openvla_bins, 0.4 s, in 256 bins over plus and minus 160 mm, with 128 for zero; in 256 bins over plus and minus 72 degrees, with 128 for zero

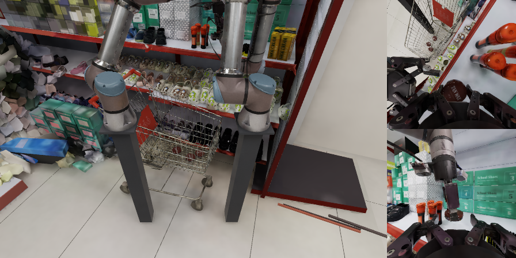R 174 -569 1251, -3 -59 81, 100 -2 3, 87. L 166 -593 1287, 15 74 65, -21 -62 76, 66. Camera 492, 1 -77 -64

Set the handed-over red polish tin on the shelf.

127 117 144 128 128 128 244 128 128 128 128 128 128 141
